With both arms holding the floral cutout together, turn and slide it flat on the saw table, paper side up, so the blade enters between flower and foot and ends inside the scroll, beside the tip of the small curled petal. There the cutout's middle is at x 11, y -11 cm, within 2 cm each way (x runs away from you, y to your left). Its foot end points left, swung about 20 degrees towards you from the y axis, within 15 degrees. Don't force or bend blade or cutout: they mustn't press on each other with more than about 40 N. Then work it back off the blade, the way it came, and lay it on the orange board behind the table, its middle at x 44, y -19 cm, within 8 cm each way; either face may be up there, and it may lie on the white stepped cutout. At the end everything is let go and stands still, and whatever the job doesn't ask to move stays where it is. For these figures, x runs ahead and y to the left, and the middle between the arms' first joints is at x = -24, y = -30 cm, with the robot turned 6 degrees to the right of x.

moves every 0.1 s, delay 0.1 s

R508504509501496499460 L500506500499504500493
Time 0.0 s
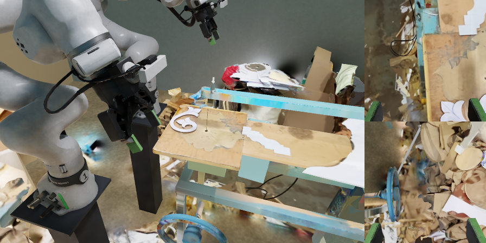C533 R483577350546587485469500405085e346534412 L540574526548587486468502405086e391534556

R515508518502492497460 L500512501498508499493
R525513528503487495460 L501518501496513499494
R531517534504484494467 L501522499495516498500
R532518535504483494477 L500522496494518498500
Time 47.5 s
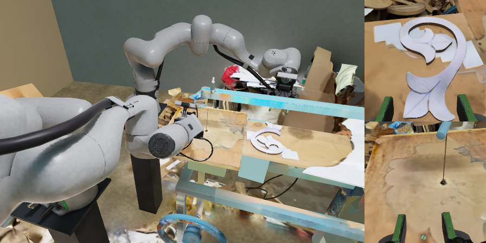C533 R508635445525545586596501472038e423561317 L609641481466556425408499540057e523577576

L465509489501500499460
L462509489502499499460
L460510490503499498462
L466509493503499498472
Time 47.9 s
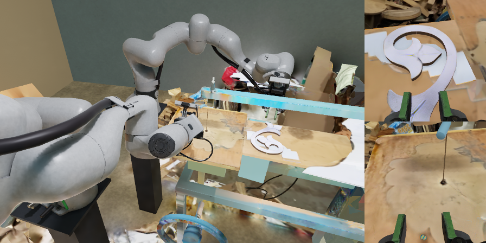C533 R508635445525545586596501472038e423561317 L600644476466555424409500541024e520577581

L462510492503500499481
L460512491504499499491
L466510493504499499500
L466514493504499499500e488491513
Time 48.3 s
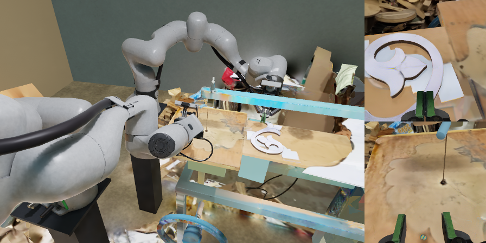C533 R508635445525545586596501472038e423561317 L588646471466556424409500541000e517575586

L469517495504499499500e490493512
L472518496503499499500
L479514498
L485517500
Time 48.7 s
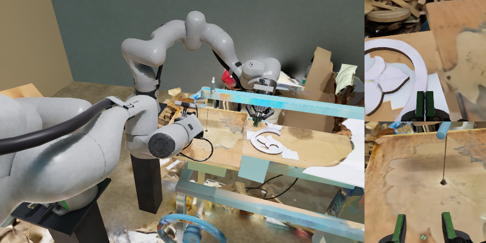C533 R508635445525545586596501472038e423561317 L581649468466557425409500542000e515575588

L489519501
L492521502
L493520501
L495515502
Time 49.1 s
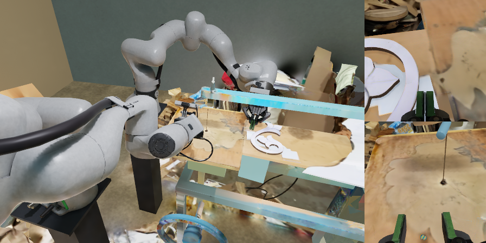C533 R508635445525545586596501472038e423561317 L578653467466558426409500542000e515575589

L497514502
L499515502
L499515502
L499516502
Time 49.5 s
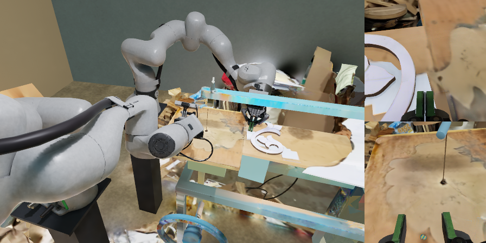C533 R508636445525545586596501472038e423561317 L577655468466558426409499541000e515576589

L500516501
L500514501
L500512500
L500510500
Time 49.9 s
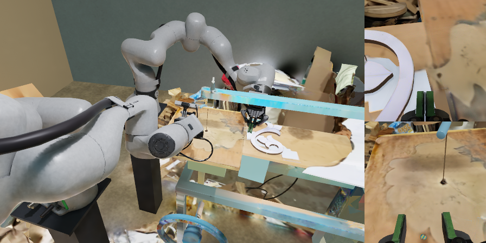C533 R508636445525545586596501472038e423561317 L577656468466558426409499541000e515577589

L501509500
L501509501
L501509501
L500508501
